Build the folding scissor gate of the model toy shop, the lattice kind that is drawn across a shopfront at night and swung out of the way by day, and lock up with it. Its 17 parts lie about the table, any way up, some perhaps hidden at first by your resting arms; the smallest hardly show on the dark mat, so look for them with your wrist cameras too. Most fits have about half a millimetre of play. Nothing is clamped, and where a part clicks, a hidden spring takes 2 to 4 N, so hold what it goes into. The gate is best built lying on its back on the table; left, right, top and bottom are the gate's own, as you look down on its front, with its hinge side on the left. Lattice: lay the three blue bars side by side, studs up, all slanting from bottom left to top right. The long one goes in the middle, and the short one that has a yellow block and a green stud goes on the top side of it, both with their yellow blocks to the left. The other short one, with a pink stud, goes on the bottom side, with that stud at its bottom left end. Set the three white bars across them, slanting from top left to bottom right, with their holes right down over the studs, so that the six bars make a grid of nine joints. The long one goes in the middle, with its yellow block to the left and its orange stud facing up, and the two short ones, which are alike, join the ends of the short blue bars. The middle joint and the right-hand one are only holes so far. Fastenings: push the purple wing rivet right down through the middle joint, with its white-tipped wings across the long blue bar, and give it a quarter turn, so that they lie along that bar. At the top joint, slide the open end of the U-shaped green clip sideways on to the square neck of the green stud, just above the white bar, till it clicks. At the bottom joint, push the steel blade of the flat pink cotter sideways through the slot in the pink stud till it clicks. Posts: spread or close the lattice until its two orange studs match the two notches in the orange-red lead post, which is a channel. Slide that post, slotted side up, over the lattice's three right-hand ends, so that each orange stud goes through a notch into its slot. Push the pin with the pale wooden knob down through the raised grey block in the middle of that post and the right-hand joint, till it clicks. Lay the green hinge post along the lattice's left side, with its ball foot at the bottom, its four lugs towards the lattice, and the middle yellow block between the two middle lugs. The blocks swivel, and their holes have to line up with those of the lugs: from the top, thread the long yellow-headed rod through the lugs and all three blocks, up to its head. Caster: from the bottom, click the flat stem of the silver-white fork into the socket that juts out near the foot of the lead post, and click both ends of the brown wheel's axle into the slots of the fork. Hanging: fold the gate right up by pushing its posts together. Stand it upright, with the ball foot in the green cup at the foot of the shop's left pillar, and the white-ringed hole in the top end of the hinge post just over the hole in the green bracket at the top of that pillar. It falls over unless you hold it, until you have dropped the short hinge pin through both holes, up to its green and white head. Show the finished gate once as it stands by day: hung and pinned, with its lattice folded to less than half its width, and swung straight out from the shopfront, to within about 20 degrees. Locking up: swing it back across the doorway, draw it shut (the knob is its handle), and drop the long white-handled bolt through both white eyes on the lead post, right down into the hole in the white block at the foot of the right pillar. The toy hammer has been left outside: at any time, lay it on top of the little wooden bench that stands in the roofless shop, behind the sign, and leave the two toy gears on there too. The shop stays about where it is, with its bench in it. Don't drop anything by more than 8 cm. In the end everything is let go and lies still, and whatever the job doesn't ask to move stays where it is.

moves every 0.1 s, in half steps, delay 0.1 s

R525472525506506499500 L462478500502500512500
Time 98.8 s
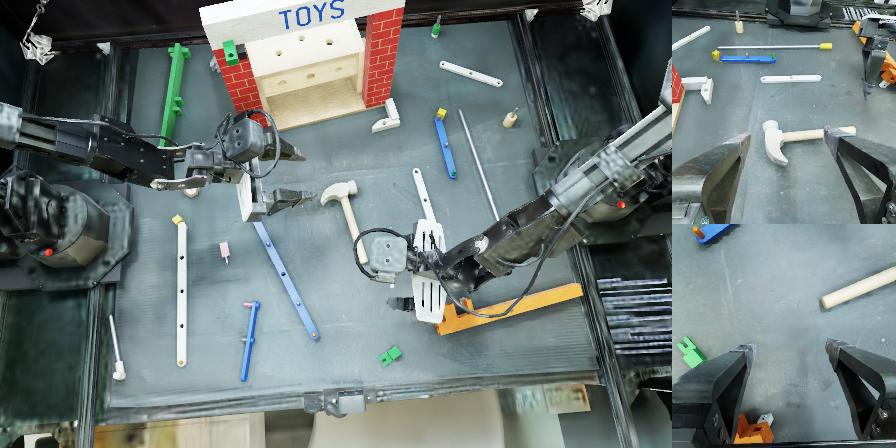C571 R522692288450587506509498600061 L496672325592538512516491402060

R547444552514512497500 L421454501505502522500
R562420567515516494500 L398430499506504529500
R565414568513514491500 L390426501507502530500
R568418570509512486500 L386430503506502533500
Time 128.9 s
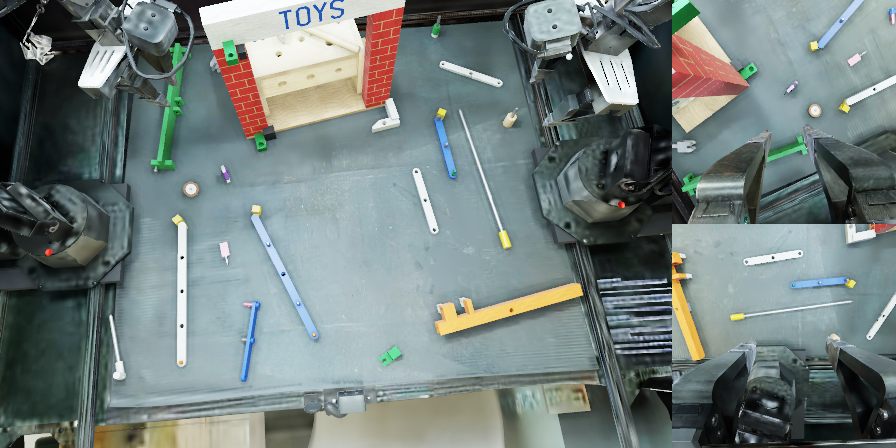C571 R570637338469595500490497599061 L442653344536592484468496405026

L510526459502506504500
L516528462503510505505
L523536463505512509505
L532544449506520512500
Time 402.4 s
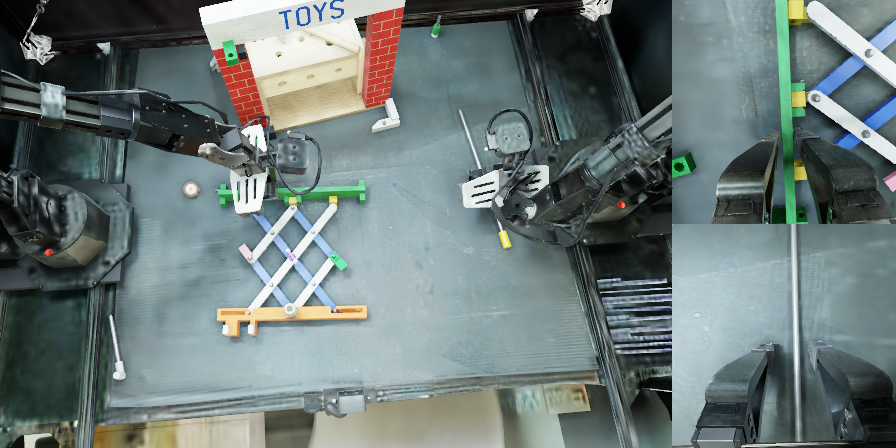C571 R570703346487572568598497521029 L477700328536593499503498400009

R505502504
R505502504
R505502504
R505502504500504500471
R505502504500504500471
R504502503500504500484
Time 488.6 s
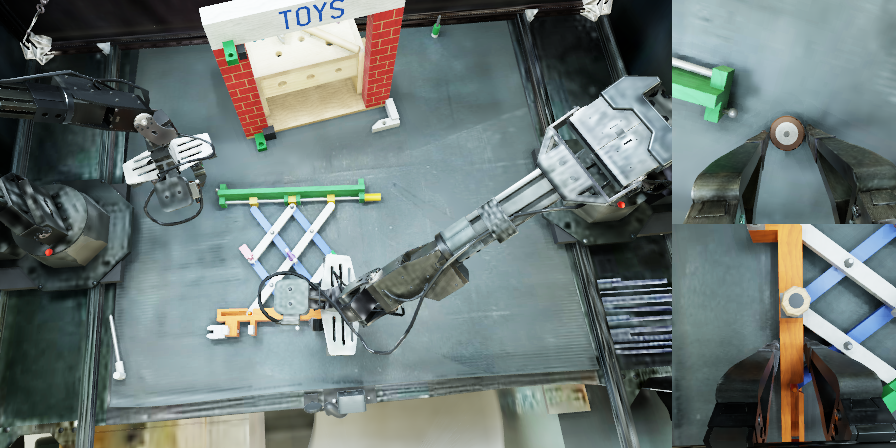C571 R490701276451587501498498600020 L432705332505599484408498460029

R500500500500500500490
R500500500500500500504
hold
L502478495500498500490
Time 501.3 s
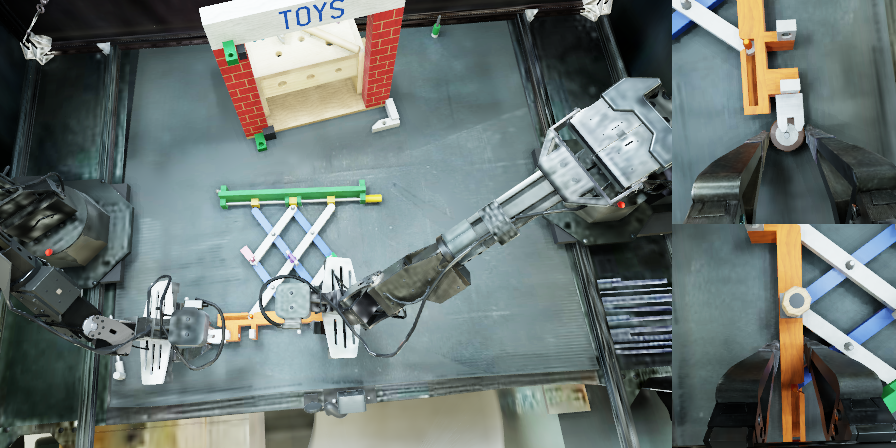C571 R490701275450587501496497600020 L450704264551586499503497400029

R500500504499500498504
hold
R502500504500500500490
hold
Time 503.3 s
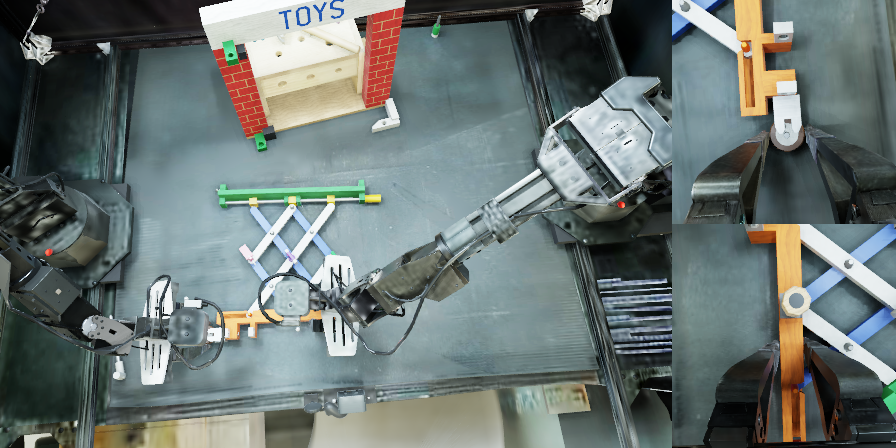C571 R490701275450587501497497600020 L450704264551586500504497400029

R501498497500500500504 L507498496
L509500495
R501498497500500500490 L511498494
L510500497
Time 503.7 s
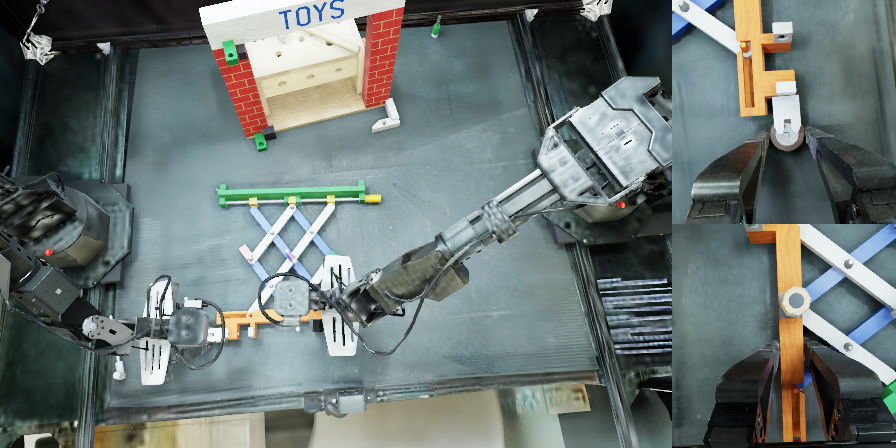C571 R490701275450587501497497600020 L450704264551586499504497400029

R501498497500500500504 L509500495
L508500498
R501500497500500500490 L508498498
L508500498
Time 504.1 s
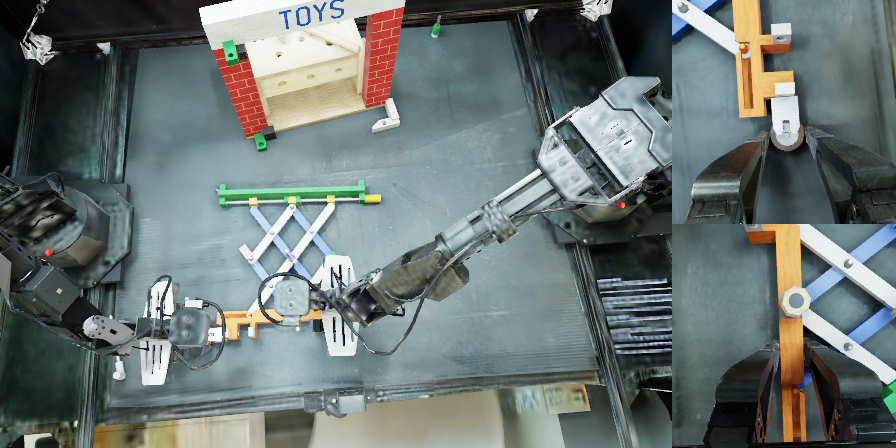C571 R490701276450587501497497600020 L451704264551586499504497400029

R501500497500500500504 L508500498
L506500499
R500500500500500500490
hold
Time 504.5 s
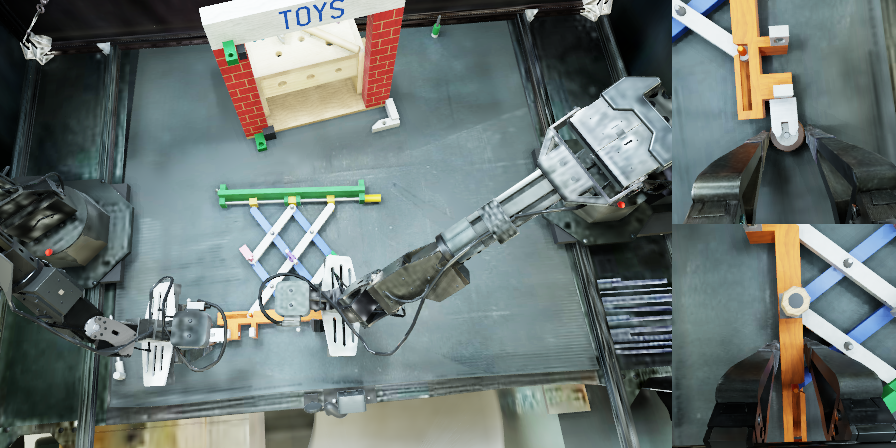C571 R490701276451587501497497600020 L451704263551586499503497400029

R499500498500498500504
hold
R499500498500498500490 L503500501
L506500503
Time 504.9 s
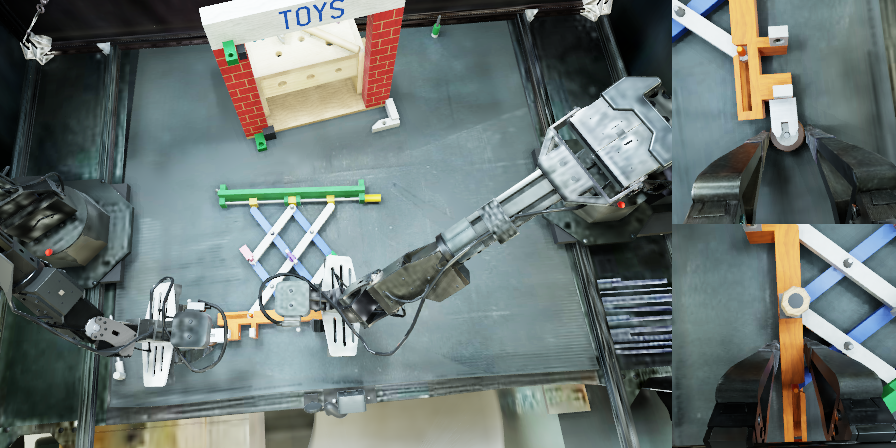C571 R490701275451587501497497600020 L451704263551586499503497400029

R499500498500500500504 L507500505
L509498504
R499500498500500500490 L513498504
L516498505
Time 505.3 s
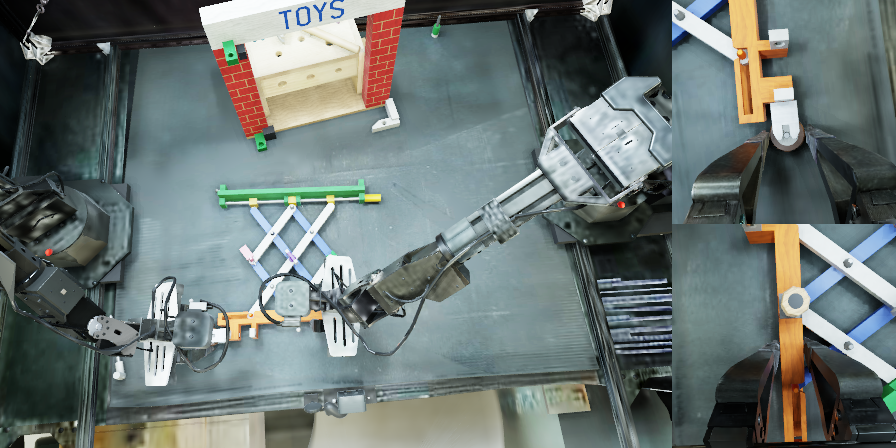C571 R490701275451587501497497600020 L452704263551586499502497400029

R499500498500500500504 L516498505
L518496504
R497500499500500500490 L521496505
L521494505
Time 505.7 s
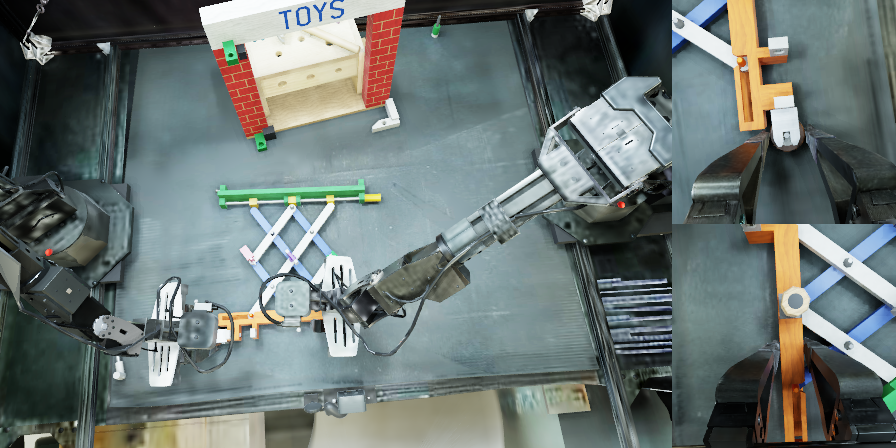C571 R491701275451587501497497600020 L454704263551586498501497400029

R496498500 L518496509
R494500501 L516494510499494498490
R494500501 L516494510500494500490
R494500501 L516494510499494498490
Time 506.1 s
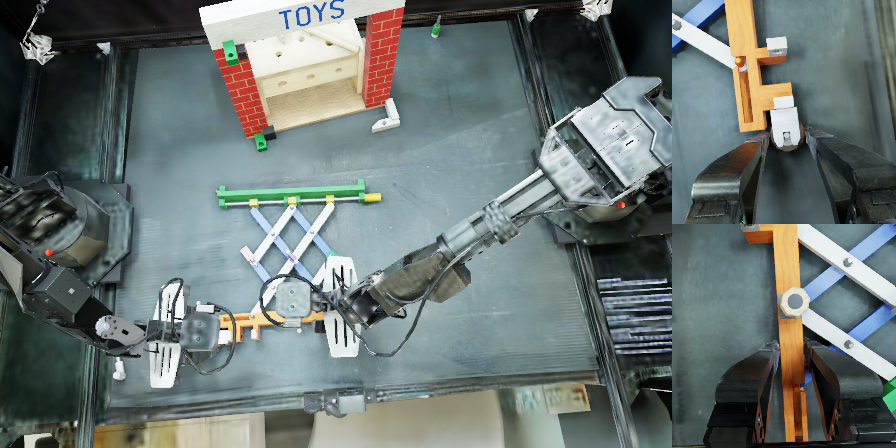C571 R491701275452587501497497600020 L454704263550586498501497400029

R494500501 L515496510499494498490
R494500501 L515494510499494498490
R494500501 L515494510499494498490
R494500501 L515494510499494498490
R494500501 L515494510499494498490
R494500501499500503504 L515494510499494498490
R494500501499500503490 L515494510499494498490
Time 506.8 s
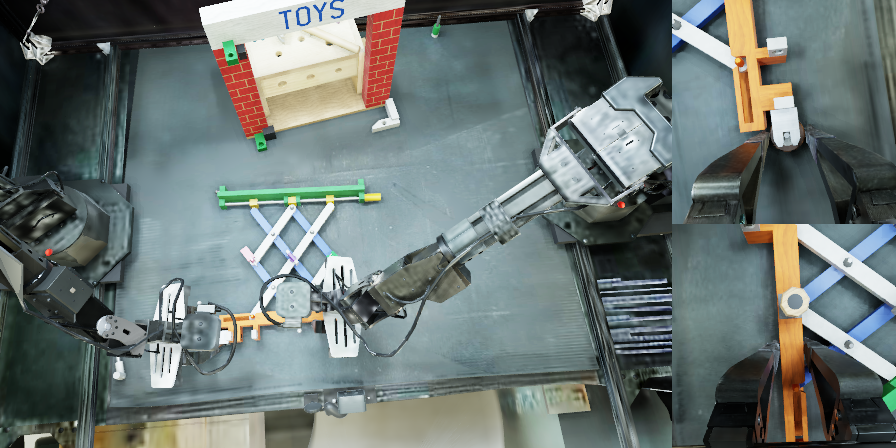C571 R491701275452587501497497600020 L454704263550586498501497400029

R494500501499500503493 L515494510
R494500501499500503493 L515494510
R494500501499500503493 L515494510
R494500501 L515494510
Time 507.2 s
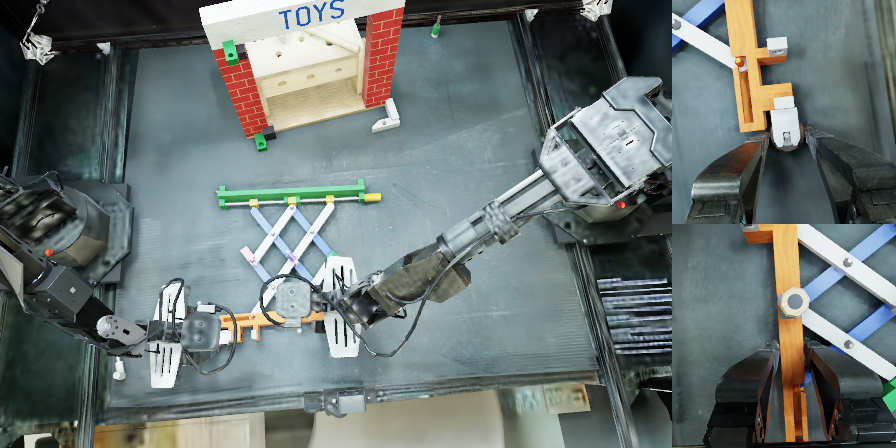C571 R491701275451587501497497600020 L454704262550586498501497400029

R494500501 L515494510
R494500501 L515494510
R494500501 L515494510
R494500501 L515494510
R496500502 L510496506
R498498501 L506498503
L503498501
R498498501 L498500501
R498496501499500503514 L500500500501498497514
R498498501498500501510 L500500500501500497510
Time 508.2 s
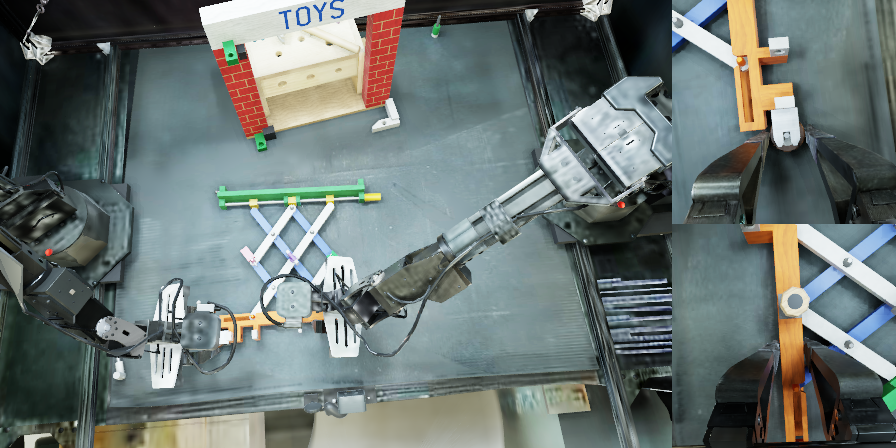C571 R491701275451587501497497600023 L455704262551586498502496400032

R500498500500500500506 L497502504503500501506
R506500490 L492506506
R507500487 L490506507
R505498488 L490508507
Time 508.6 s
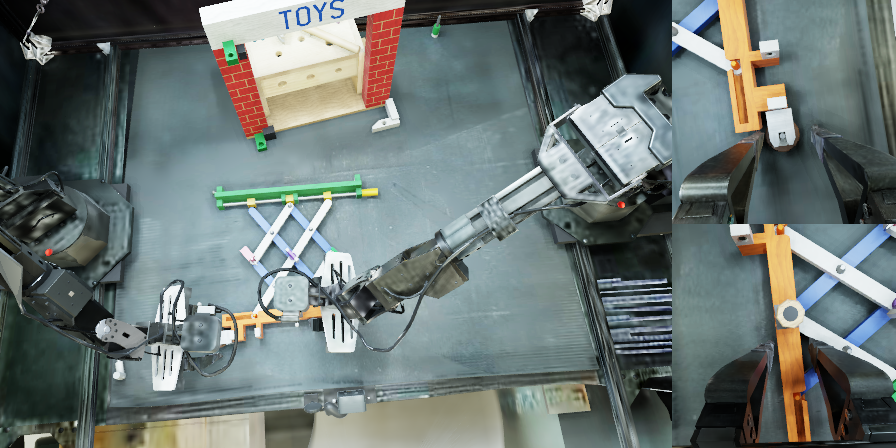C571 R490701277451587502498497600030 L456703262552585498502496400039

R506500490 L491506505
R504500491 L491506505
R503498489 L493504504
R504500491 L493504504
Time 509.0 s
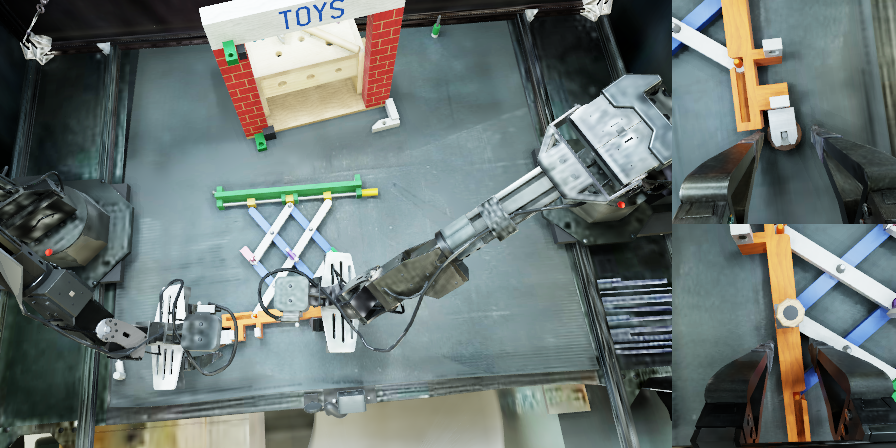C571 R490701277451587502498497600030 L455703262552586499503497400039

R503500494 L493504504
L495504503
L496502502
hold
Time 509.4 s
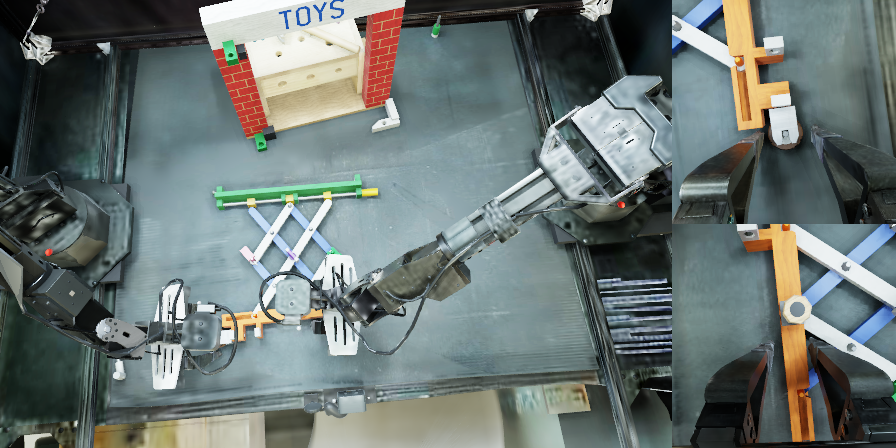C571 R491701276451587501498497600030 L455703262551586499503497400039

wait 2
R499488503 L495488498
R497474506 L493476495
R512458519502498499500 L484460490498502501500
R521448532503496496500 L477452487498506501500
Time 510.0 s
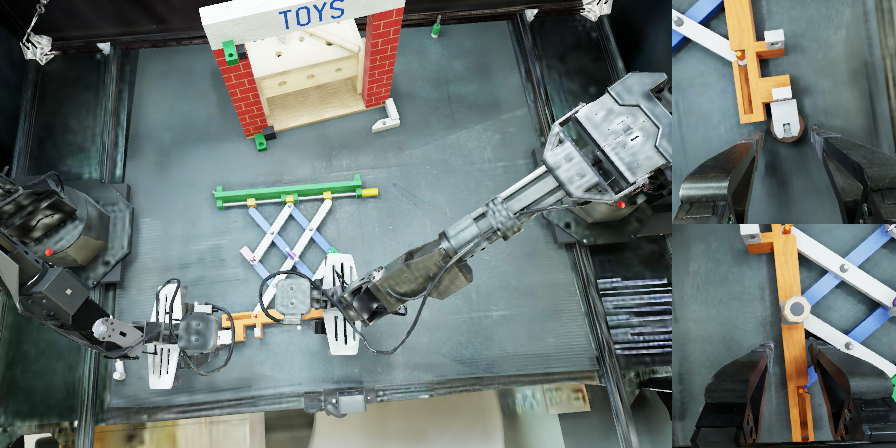C571 R491697276451587501496497600030 L453702263550587500502499400039

R539462552507490492500 L476460485499514503500
R548482570509488486500 L476476483501520506500
R553496580510488485500 L476486485502524508500
R540500563507494487500 L483490489500516504500
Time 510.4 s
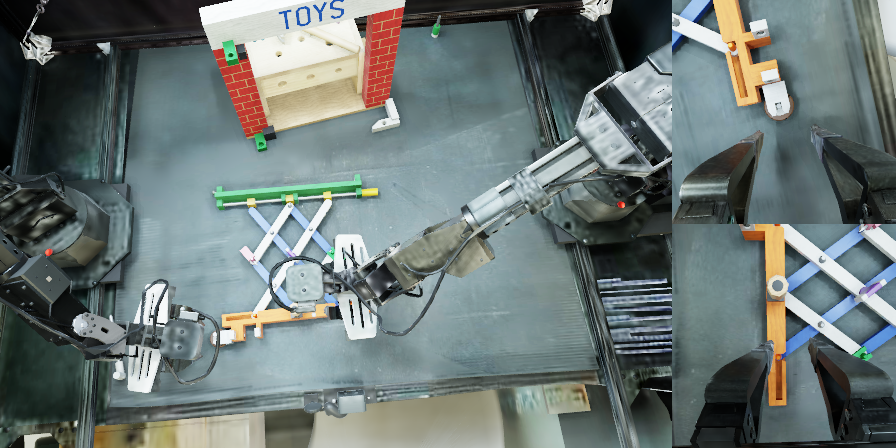C571 R498690284454589500486493599030 L447698261546589496489502401039

R543504561509494486500 L483492489500516504500
R550504566510490485500 L479494486501520506500
R556500577512488485500 L475494486502524508500
R541504562508492489500 L481492490501516506500
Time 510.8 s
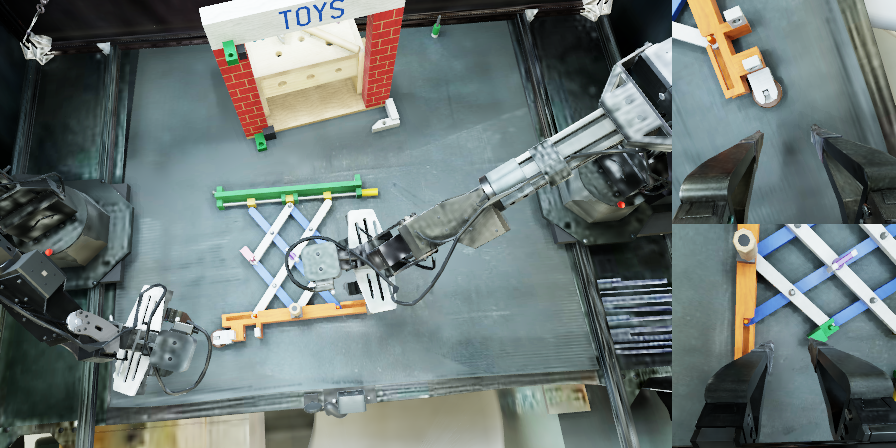C571 R506689293460591502478488597030 L443698259542591493476504403039

R543506561507492487500 L480492488501516506494
R549506564510490484500 L477494487501520506494
R557502574511488483500 L475494486502524508500
R545506560509494486500 L481494490501516506500
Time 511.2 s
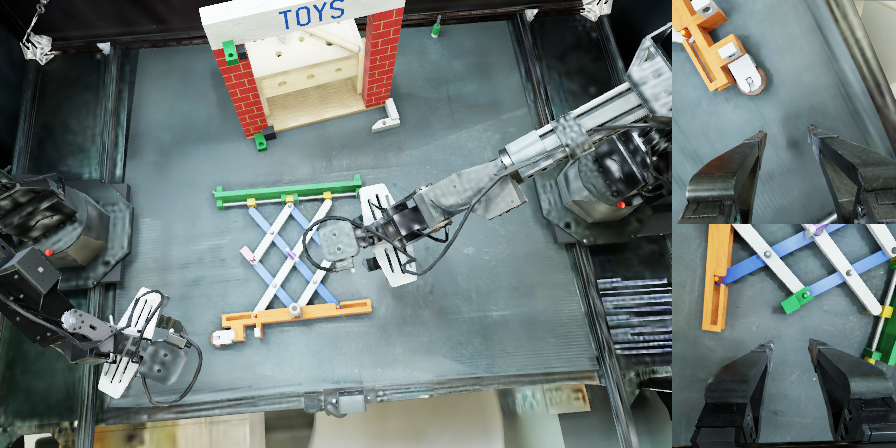C571 R513687302465594504468485594030 L438698258536593491463505407033

R545508560509494486500 L481494490501516506500
R553508563510490484500 L479494486501520506500
R559506573511488483500 L476492483502524508500
R547508559508494485500 L482492487501516506500
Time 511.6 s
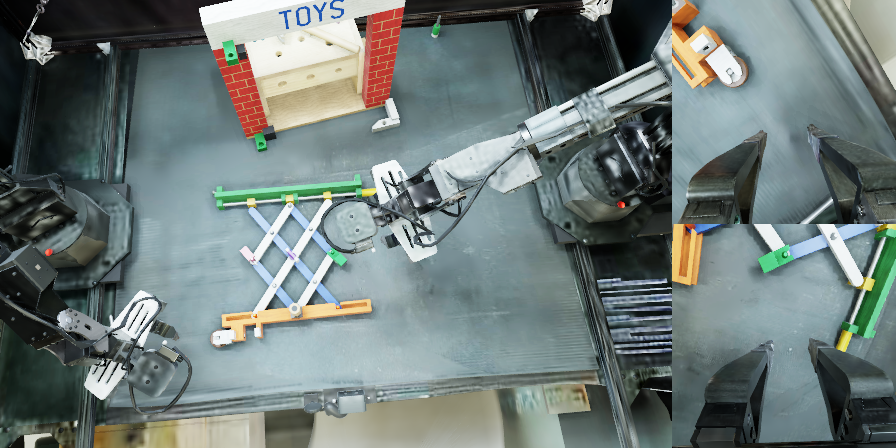C571 R521685311470595506460481590030 L434698257530595490451506413033

R548508558508492485500 L484492486500516504500
R555510562510490484500 L482490482501520506500
R560508572511488483500 L478488480501524506500
R548510556508494485500 L485488481498516505500
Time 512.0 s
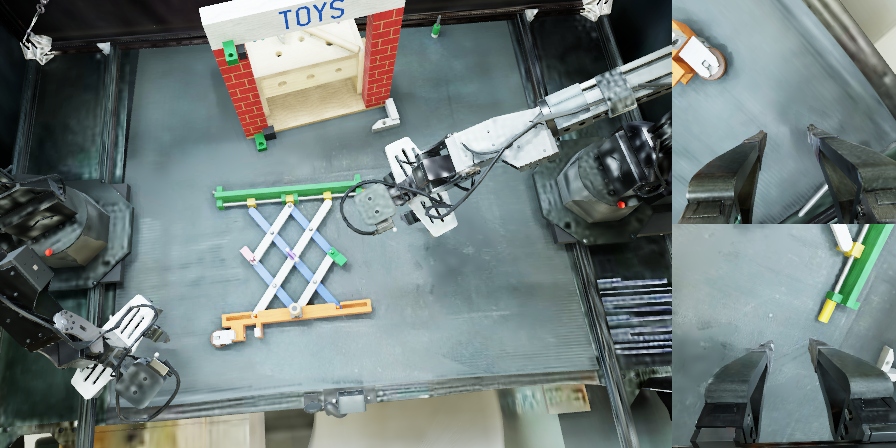C571 R528683321474596509452479585030 L429699257524597490440507420033

R549510555507492483500 L486486478497516504495
R557510561509490482500 L483486477498518505495
R563508573510488481500 L480486474501524506500
R548512556508492485500 L488488477498516505500
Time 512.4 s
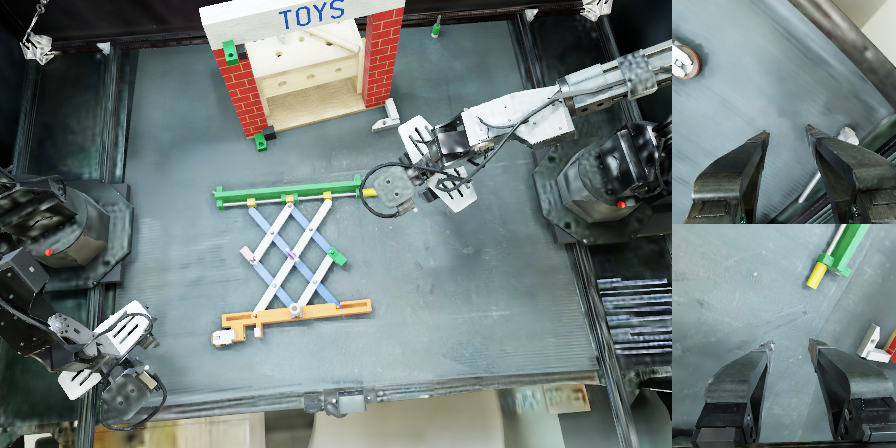C571 R536682330479597512444478579030 L424699256518598490430506429029

R548512556507492483500 L488488477498516505500
R553512563509490482500 L484490479501520506500
R559510575511488478500 L479490477502524508500
R548514556509494482500 L484492479500516504500
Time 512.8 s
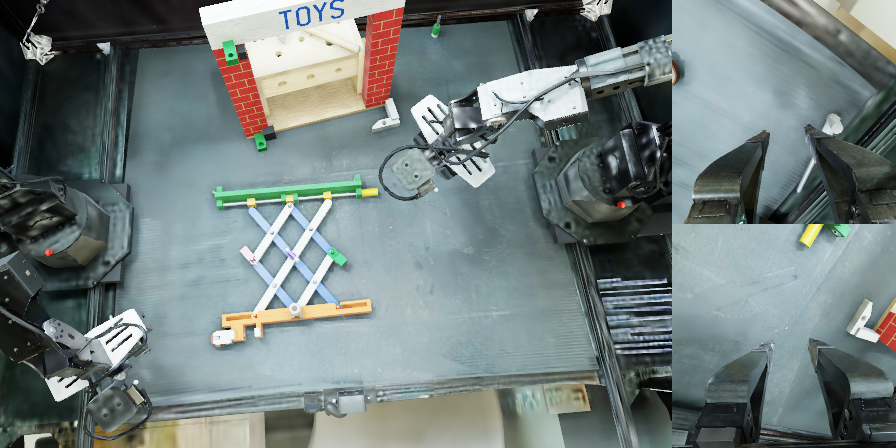C571 R543680340483597516436477573030 L420698255512599491421504439029

R544514558509492482500 L484492479501516506500
R546516566508488480500 L482492478501520506500
R551516580509486479500 L479492477502524508500
R540516560507492483500 L485494481501516506500
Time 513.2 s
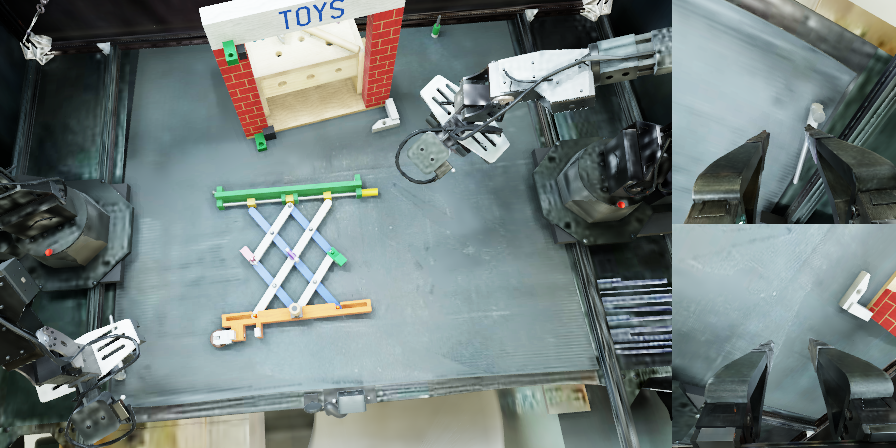C571 R549680351488597521428477565030 L415698254507600493413502450029

R538518559509492482500 L484494479501516506500
R538520568508488480500 L482494478501520506500
R541522582509488477500 L477492478502524508500
R535522563506494481500 L484492479501516506500
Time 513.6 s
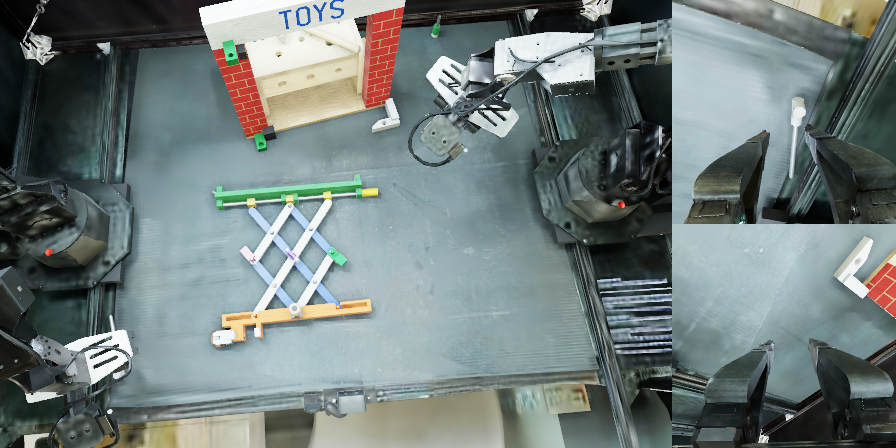C571 R553679362492596527421477557030 L411698253501600495408499462029

R528526562506494481500 L493492483497506504500
R525528570506490481500 L502494486
R527528585508488480500 L505494484
R519524567503494485500 L506494486
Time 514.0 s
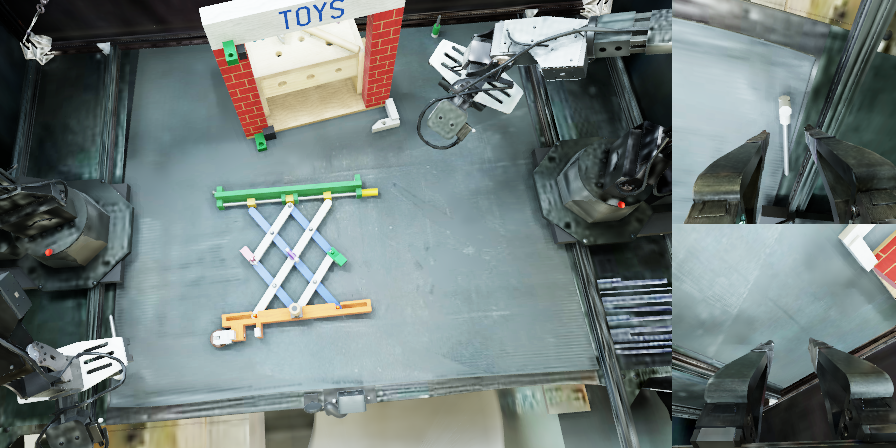C571 R557681374496595532415480549030 L409698252499600496406498465029

R511524564504494487507 L504494487
R508526571505490484507 L505494488
R509528586507488483500 L503496494
R509526565503494485500 L503498496
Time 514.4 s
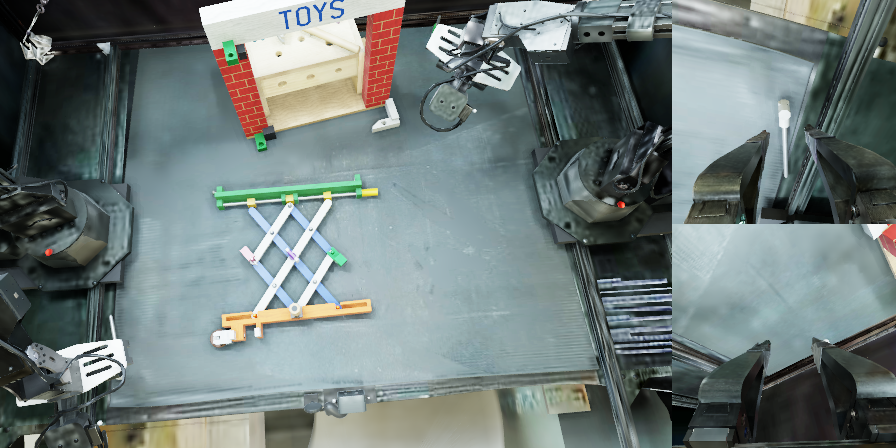C571 R557682385499593536411483542036 L410697251499600495406497465029

R507528564503494485500
R501530572503490485500
R502534585505488484500
R507530564504494487500
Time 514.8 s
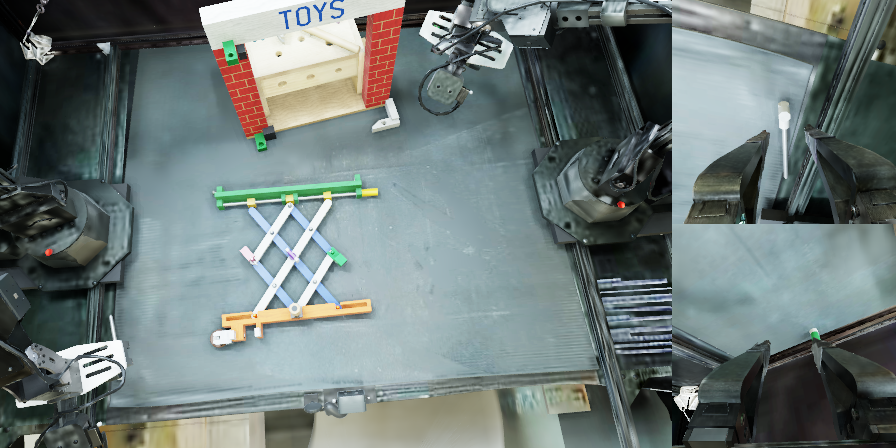C571 R556684397502591541407486535036 L410697251499600494406497465029

R505532565504494487500
R501532572503490485500
R501534580505490484500
R507532564502494487500
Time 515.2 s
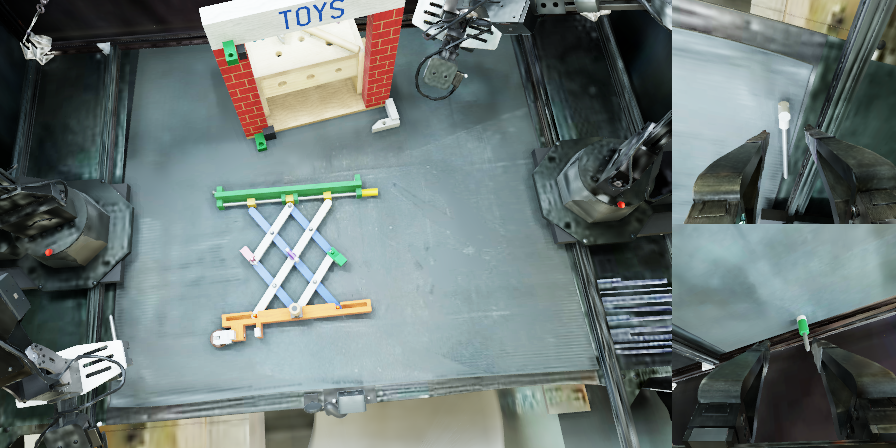C571 R555686409504589545405490528036 L410697251499600494406497465029

R506530555502494487500
R507528548501494488500
R508528545501496488500
R510528540500496491500
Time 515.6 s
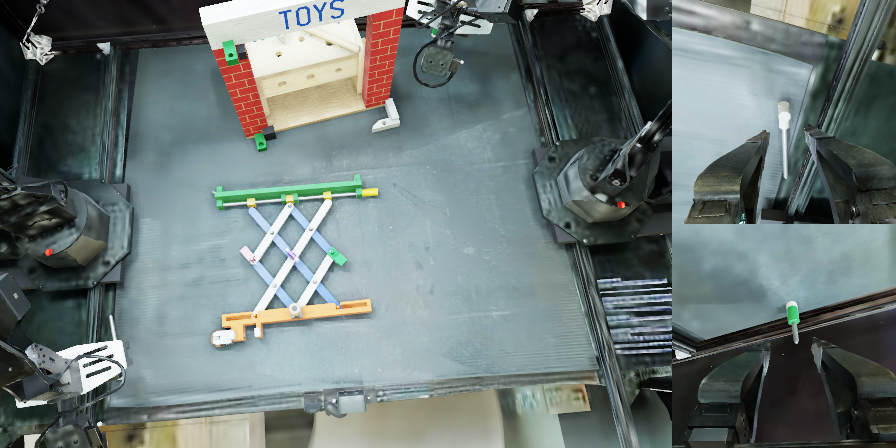C571 R553688417505587548403493523036 L410697251499600494407497465029

R510524533500498491500
R510524528500498491500
R510524524498500492500
R512524523498500492500
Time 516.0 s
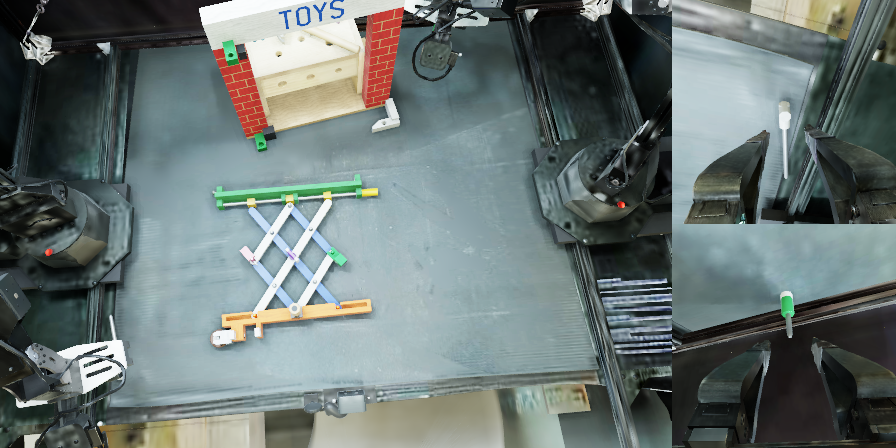C571 R553688421505586550402494520036 L410697251499600494407497464029

R511524521498498492500
R512524523498500492500
R514524518498500492500
R515522510497502495500
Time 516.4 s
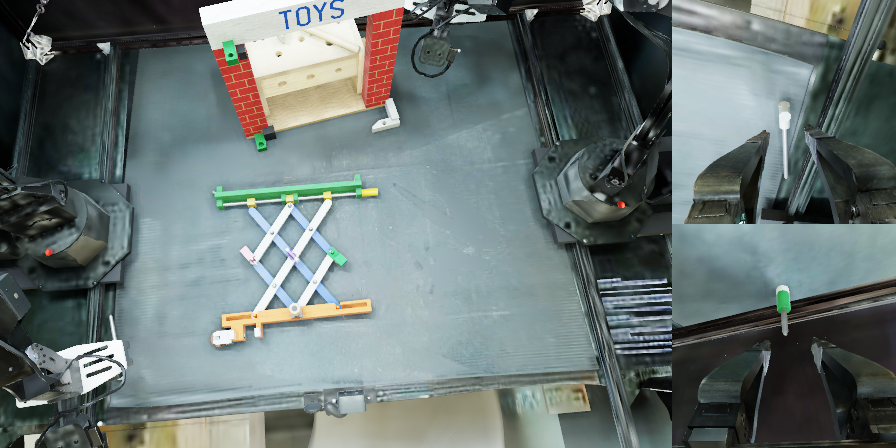C571 R552689424506586551402495519036 L410697251499600494407497464029

R514522506497502495500
R516522505497502495500
R515522503495502496500
R515522503495504494500
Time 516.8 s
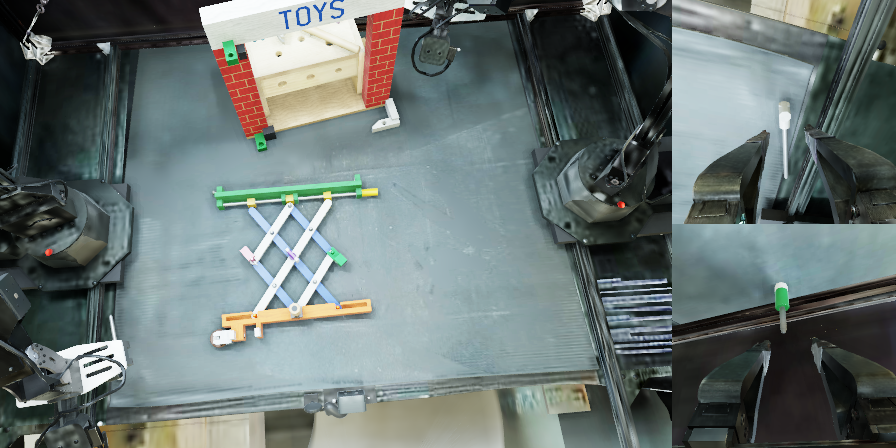C571 R553689425506586551402496518036 L410697251499600494407497464029

R513516502495502496500
R507510501
R503506501
R503504501
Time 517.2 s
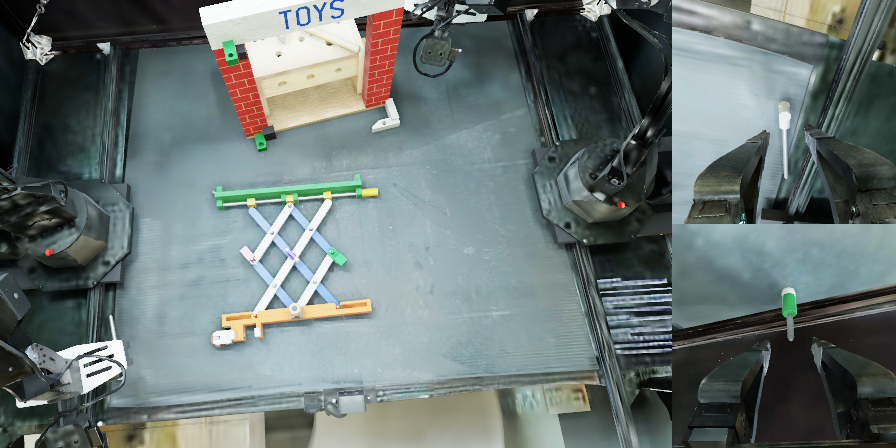C571 R554691425508586550402498519036 L410697251499600494407497464029

hold
hold
hold
R498514501500512500500 L500516500
R498530501500522500500 L503532501502502499500
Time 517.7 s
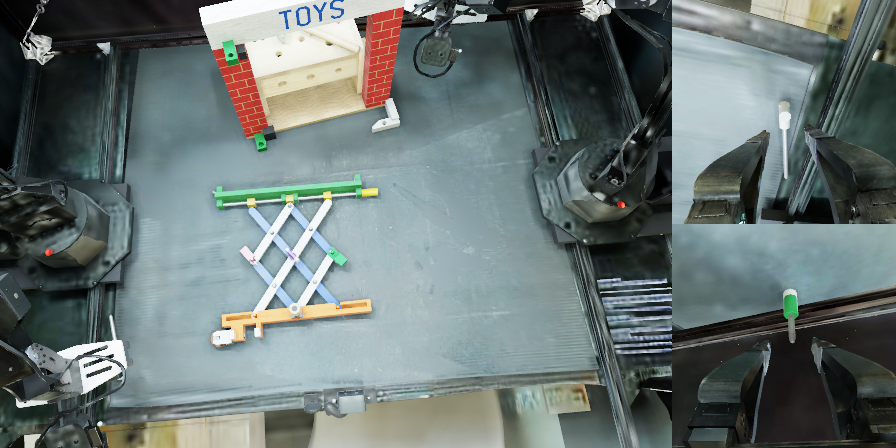C571 R554692425509587549402498521036 L410698250500600494407497464029

R496538502500526500500 L501536502
R494536501502522499500 L497534508
R490526498502514499500 L497526511
R489518497 L495524512
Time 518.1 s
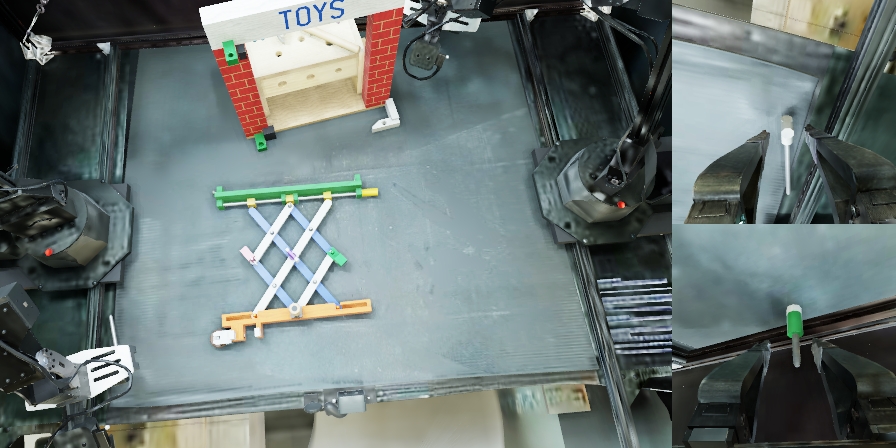C571 R556699426517587547407499536036 L411702249500600493406498465029

R491516496 L495524512
R491516496 L495524512
R490516494 L495516512
R492516493 L494510510
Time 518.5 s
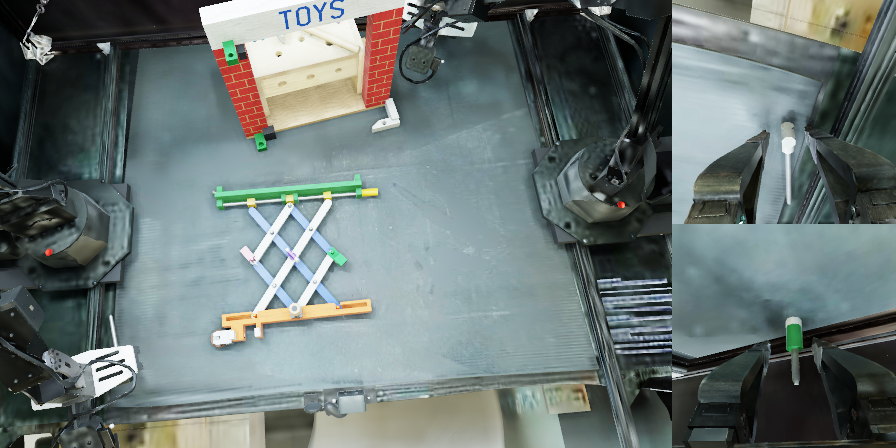C571 R555702427517586547407499537036 L411705249500600493406498465029

R492516493 L495506512
R492514493 L495506512
R494508492 L495506512
R496504493 L495506512
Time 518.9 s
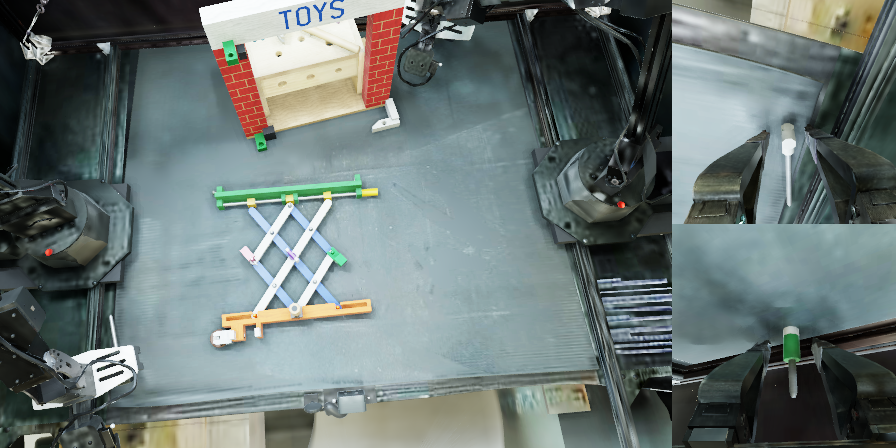C571 R555704427517586547407499536036 L411705249500600494406498465029

R496502493 L496504509
R496502493 L496502505
R496502493
R495502491
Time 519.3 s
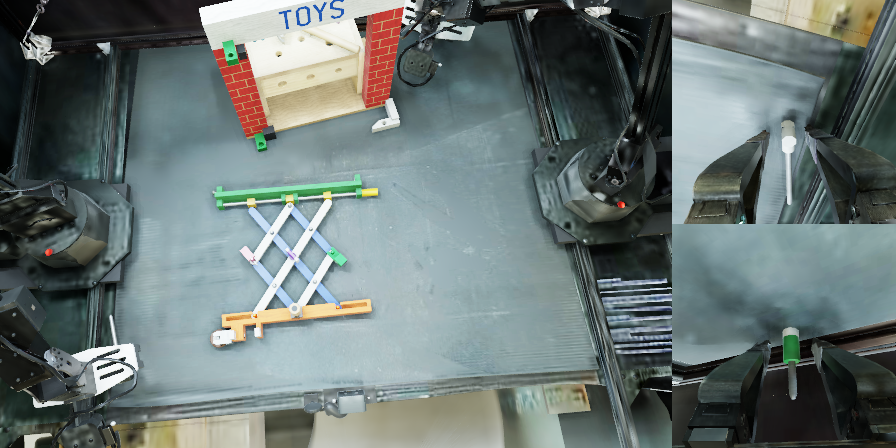C571 R555704427517586548407498536036 L411706250500600494406498465029

R496502493500500500472 L498502501500502500477
R498500496500500500472 L498502501500502500477
R499500498500500500484 L498502501500500500488
hold
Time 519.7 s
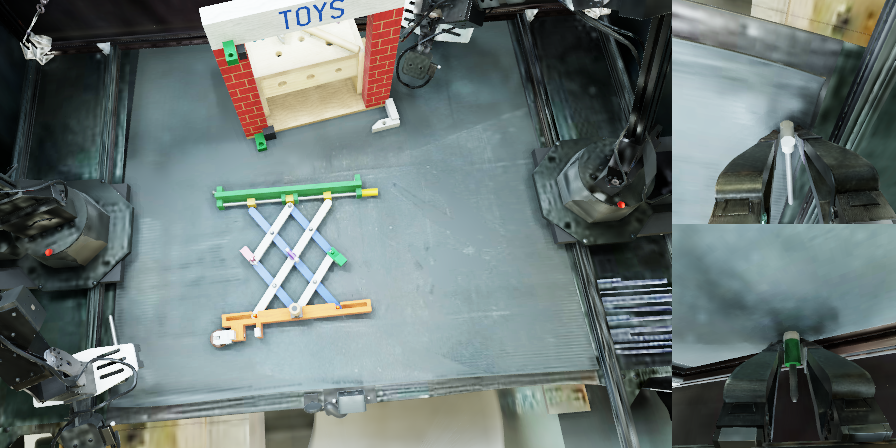C571 R554704426517586548407498536013 L411706250500600494406498465011

hold
hold
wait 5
R505484497496500502490 L507480501501502502490
R509470491491500505490 L516458501501504502490
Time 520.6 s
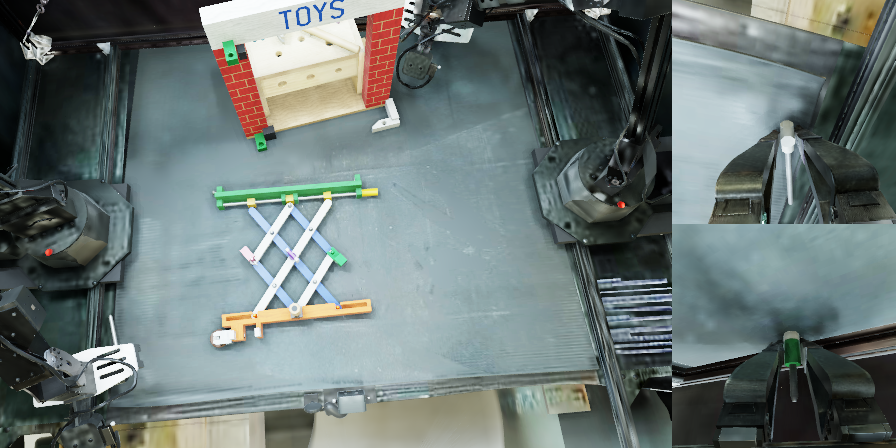C571 R554704425517587547407498536013 L411706251500600495406498466010

R509468479480498508504 L543450500498518501490
R508472471468500512500 L570450488495532498490
R511480469463502515500 L587458486495538498490
R508478469462502518500 L590462487495540498490
